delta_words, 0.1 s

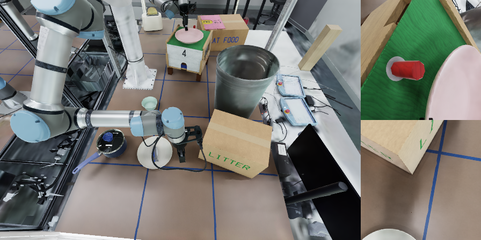R 4 754 329, 7 100 1, 13 1 -99, 88. L 49 660 1371, 13 72 -68, 14 -70 -70, 5. Camera 991, 0 82 57, 100 0 0

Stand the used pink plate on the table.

L up 7 tipaway 0 close 5
